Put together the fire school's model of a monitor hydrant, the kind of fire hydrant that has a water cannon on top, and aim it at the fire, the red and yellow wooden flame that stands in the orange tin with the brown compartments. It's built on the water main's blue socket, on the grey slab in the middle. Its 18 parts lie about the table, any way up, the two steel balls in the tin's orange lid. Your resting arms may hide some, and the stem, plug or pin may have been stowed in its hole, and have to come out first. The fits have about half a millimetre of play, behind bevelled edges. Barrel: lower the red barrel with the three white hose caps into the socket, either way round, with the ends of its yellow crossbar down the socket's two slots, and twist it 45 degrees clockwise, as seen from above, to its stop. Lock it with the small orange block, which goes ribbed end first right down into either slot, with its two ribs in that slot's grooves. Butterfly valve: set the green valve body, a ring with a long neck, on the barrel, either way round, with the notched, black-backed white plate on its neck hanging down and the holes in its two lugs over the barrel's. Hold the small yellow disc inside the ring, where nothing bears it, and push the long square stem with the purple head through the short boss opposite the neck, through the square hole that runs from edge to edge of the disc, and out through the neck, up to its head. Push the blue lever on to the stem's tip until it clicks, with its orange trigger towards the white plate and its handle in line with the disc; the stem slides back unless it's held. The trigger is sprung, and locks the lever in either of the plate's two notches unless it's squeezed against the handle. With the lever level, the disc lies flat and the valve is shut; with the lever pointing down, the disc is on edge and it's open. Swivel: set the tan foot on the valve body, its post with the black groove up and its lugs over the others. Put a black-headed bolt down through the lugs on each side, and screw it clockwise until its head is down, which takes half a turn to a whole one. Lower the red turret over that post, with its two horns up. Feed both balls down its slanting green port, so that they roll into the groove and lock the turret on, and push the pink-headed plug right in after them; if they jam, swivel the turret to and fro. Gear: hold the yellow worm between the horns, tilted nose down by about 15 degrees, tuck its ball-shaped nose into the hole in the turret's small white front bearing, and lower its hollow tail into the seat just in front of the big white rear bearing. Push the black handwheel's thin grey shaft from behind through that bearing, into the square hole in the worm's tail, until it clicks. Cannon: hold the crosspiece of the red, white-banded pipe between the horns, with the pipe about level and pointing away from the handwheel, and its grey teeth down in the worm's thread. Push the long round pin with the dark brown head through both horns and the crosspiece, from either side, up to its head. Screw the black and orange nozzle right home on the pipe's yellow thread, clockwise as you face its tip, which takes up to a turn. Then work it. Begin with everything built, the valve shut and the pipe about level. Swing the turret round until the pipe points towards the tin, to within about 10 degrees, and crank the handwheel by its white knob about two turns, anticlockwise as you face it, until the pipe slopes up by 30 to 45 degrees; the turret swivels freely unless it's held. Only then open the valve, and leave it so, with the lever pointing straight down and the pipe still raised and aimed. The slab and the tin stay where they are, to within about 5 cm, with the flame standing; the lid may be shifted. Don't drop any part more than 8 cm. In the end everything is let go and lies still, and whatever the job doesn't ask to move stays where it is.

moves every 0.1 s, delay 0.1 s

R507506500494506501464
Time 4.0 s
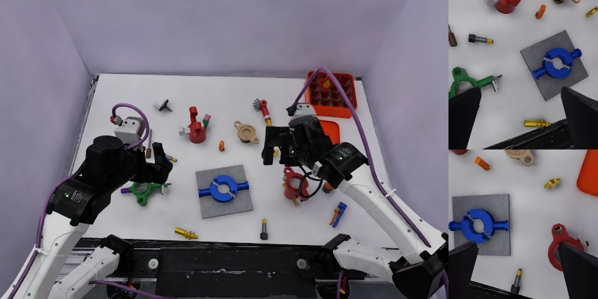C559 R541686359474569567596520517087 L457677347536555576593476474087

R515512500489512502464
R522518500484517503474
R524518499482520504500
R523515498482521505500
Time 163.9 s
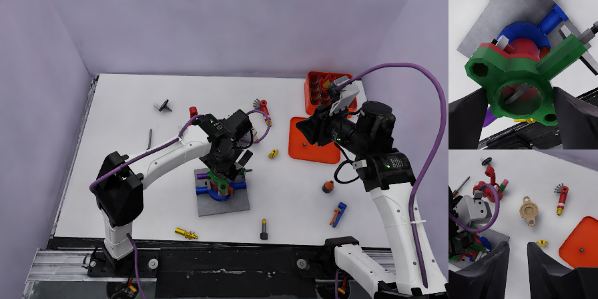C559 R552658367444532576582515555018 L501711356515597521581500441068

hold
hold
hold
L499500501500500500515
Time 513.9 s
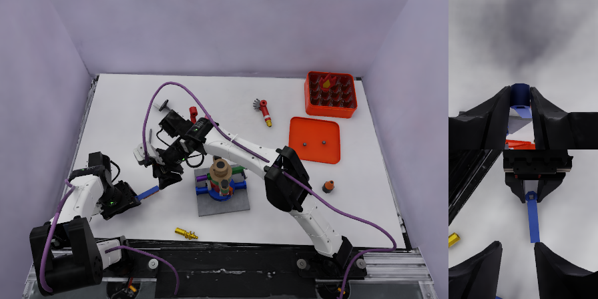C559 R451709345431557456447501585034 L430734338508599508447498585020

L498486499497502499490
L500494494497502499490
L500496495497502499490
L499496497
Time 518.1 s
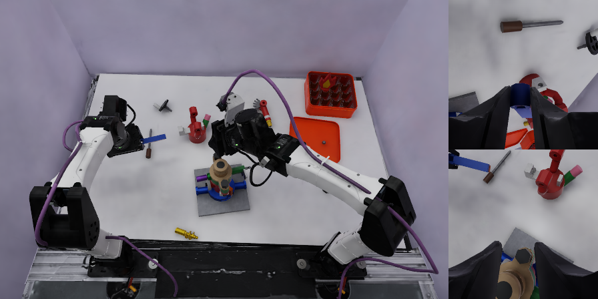C559 R496687370435549559574521564034 L433709379490592537476461589020

R518470518506517513500 L513480536515505507490
R519471518506518513500 L515479537516505507490
R522471519506520514500 L520475542518507508490
R519472517506517512500 L516478536515506506490
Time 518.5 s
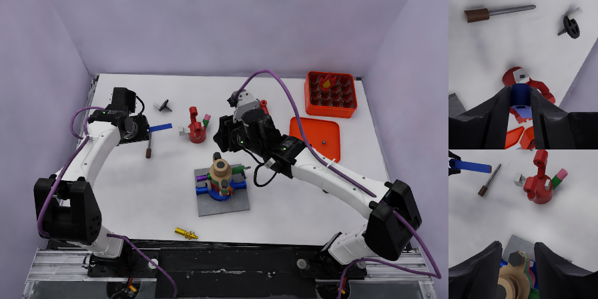C559 R500685373439544566579526555034 L437705388488587547483451586020

R519470517507517513500 L517476535516505506490
R520470518507518514500 L519475535517504506490
R523470519506520515500 L526471539519505506490
R520472516506517513500 L521476533516504505490
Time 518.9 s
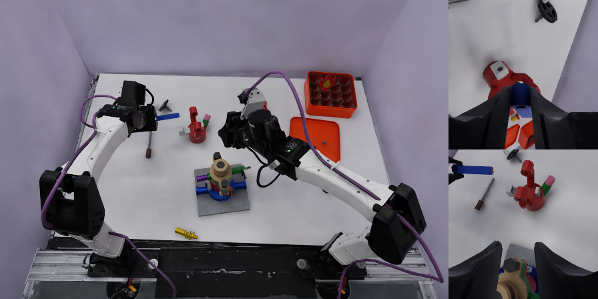C559 R504683377445539574584533544034 L444700398488580559492440580020

R520471516507517514500 L522474532517504505490
R521471516507517515500 L523472532518503504490
R524471517507519516500 L530468534520504504490
R521471516507516513500 L525471529517504503490
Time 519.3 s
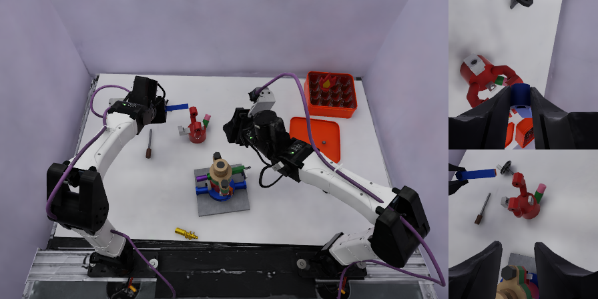C559 R508681379451535580585539535034 L451695405488573568497432573020

R521470515507516514500 L526470527518503503490
R522470515508517515500 L527468527519502502490
R525471516508518516500 L534465529521503502490
R522473514507516514500 L528469524517503501490
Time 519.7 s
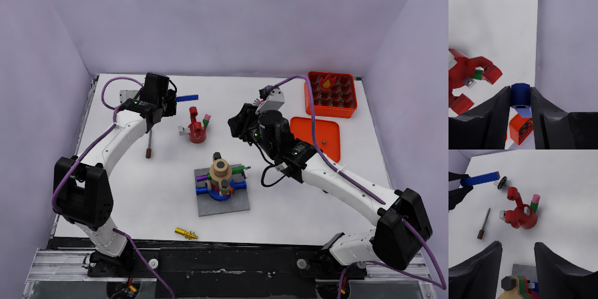C559 R512679382457530585585546526034 L459691412490564576502424565020

R522471514508516515500 L529468522518502501490
R522471514508516516500 L530466520519501500490
R525471515508518517500 L538462521521502500490
R522472513508515514500 L532467517518502499490
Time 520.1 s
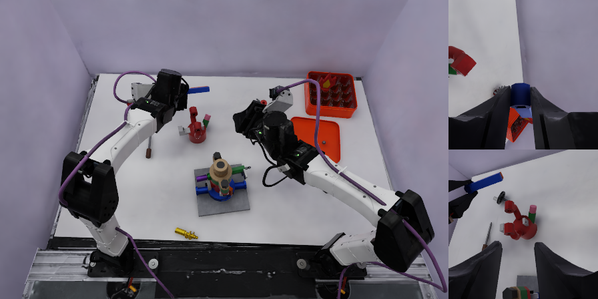C559 R515678385464525590582554518034 L468686417493555583504417556020

R522470513508516515500 L531466516518501498490
R523471512508516516500 L531464514519501498490
R526471514508518517500 L539461514520501497490
R523473511508515514500 L533466510518501497490
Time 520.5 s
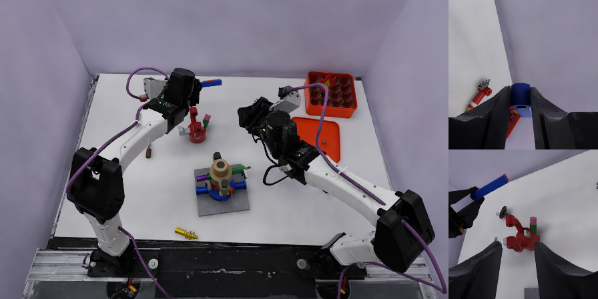C559 R519676388471520593578561511034 L478681420496546589506411546020

R524473511508515515500 L534466507518501496490
R524473511509515516500 L533465505518500495490
R527473513509517518500 L539463505520500495490
R523474510508515515500 L533468503517500495490
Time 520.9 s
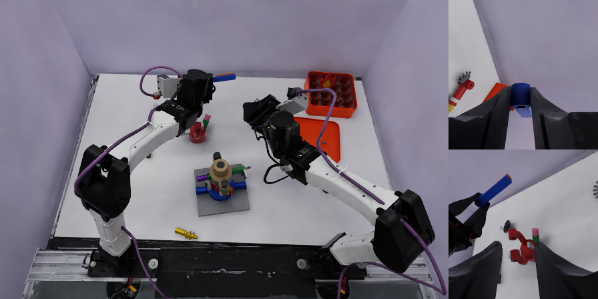C559 R522674390477516596574567506034 L487677421499537593505407537020

R522473511509515515500 L533467500517500494490
R523475511509515516500 L532466497517500493490
R526477513509516517500 L537463495519500492490
R527479513508517518500 L545464489519501491490
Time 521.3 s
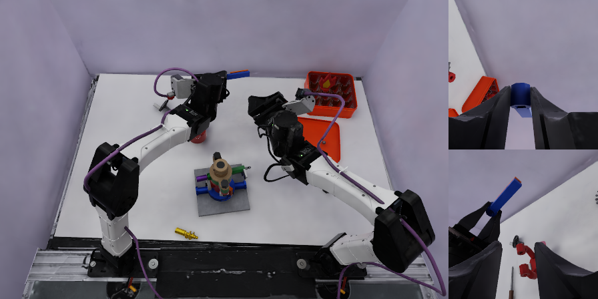C559 R526670393486509599565576502034 L500673421502526597502403526020

R525479513509516518500 L546465486519501490490
R520482510507514515500 L532468489516499490490
R521483510508514515500 L524469489516498490490
R522482510508515517500 L519470489515497490490
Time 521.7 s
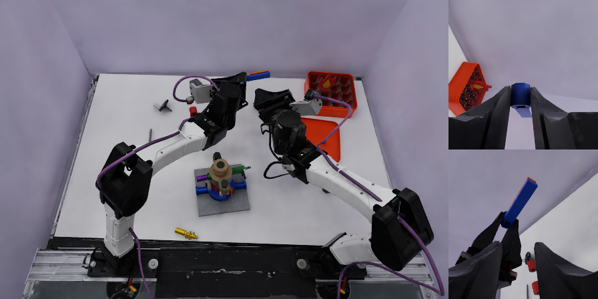C559 R530667396495504600555584500034 L514669417507515599498401515020

R527481513510517520500 L517477490512498491490
R530482516510519522500 L518486489509499494490
R526485512509516518500 L512491493506499496490
R525485511509516518500 L506491496505499497490
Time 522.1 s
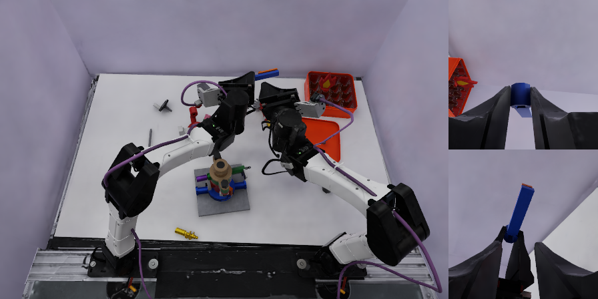C559 R534665400505498600542591499034 L519667414507507600493401507020

R523483510509515518500 L502489498505499497490
R523484510509515517500 L501487498505499497490
R520485509508512514500 L501487498505499497490
R517484508508511512500 L502488497504500497490
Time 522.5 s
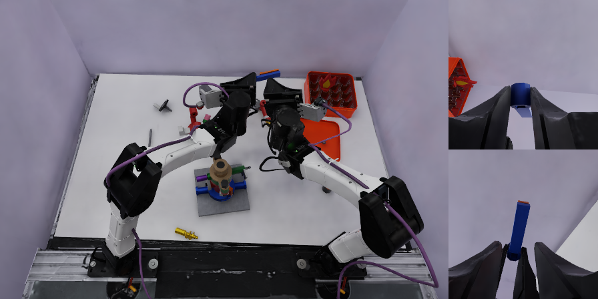C559 R537665403515496599531595499034 L520667414506506600492401507020

R514483508507510511500 L502490497504500498490
R512485509507509510500 L502493497503500498490
R511486510506509510500 L501496498
R511484510507509509500
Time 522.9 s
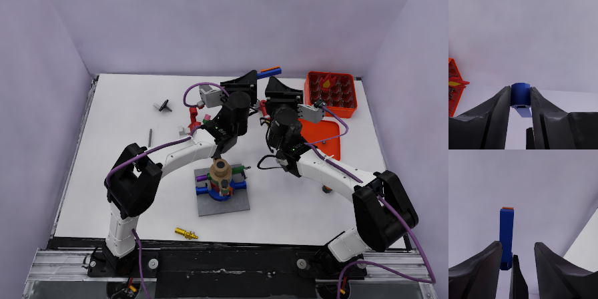C559 R539666405520495598525597500034 L520664413506502600490401503020

R510482507507508508500 L500503500
R510481504506507507500 L500504500
R510481502506506506500 L500504500
R510480501505506505500 L500504500
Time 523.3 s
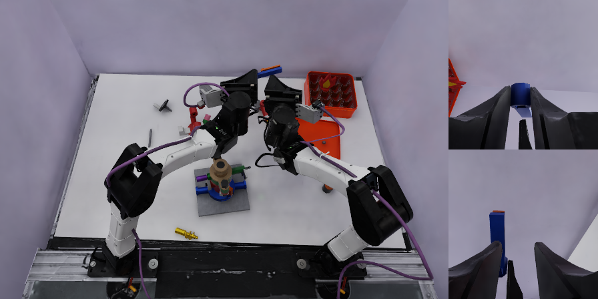C559 R539667407523495597522598500034 L520663413506501600489401502020

R510481501505506505500 L500504500
R510482501505506504500 L500504500
R508485501504505504500 L500504500
R506491500503503502500 L500504500
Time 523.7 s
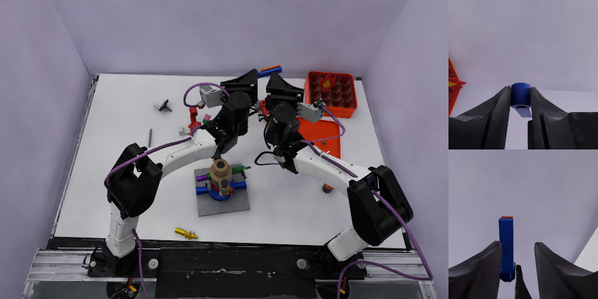C559 R540664408526492596519598503034 L520663413506501600489401502020

R503496500 L500504500
L500504500
L500504500
R498501500 L500503500
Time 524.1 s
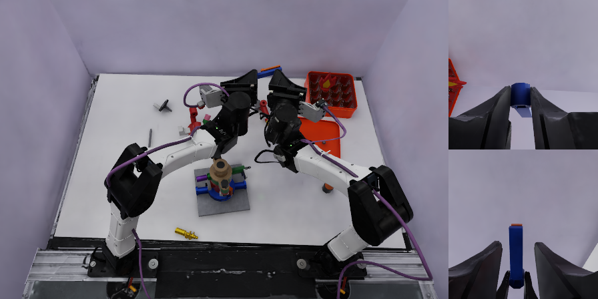C559 R541662408529491595517598505034 L520663413506501600489401502020

R498502500
R499502500
hold
hold
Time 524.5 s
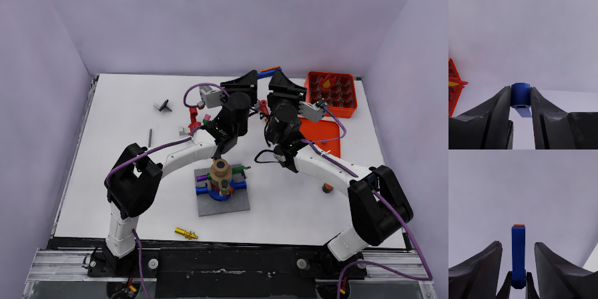C559 R541662408529491595517598505034 L520664413506502600490401502020

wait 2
R499502507497501499500
R498502514496502499500
R497502514495502499500
R498505515496501499500
R500507513496501499500
R501506514
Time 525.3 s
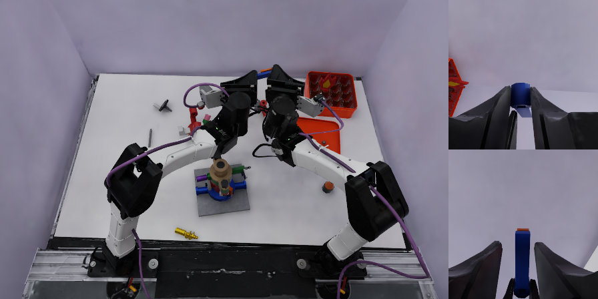C559 R541661412530492595518598503034 L520664413506502600490401502020

R500504512
R498503510
R497502510
R497501511
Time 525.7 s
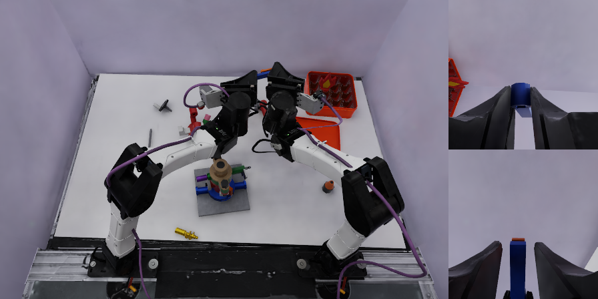C559 R542662415532493595519598501034 L520664413506502600490401502020

R498502510
R497502507
R496502504
R495502503499498500465
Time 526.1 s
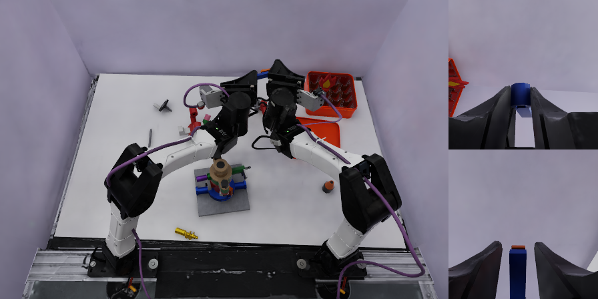C559 R542662417532493594519598501034 L520664413506502600490401502020

R495502503499498500465
R495502502499498500477
R496501502499498500486
R497502501499499500486
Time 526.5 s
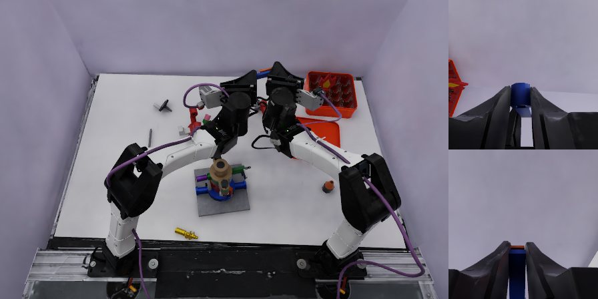C559 R542662417532493595518598501015 L520664413505502600490401502020

R497501501500499500486
R498501501
L502500499
L502499499
L502499499
L502499499
L502499499
L502499499
L502499499
L502499499
L502499499
L502499499
L502499499
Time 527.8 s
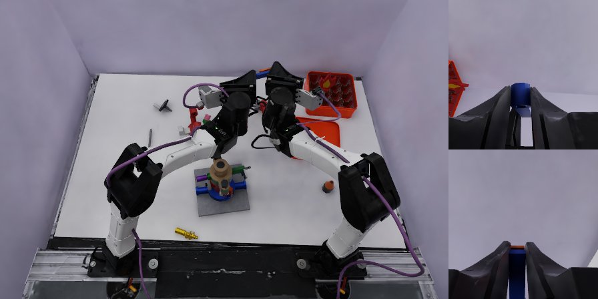C559 R541662418531494595518598500015 L519664414504502600490401502020

L502499499
L502499499500501500515
L502499499500501500515
L502499499500501500514
R503499499 L498499501
R504498498 L494499503
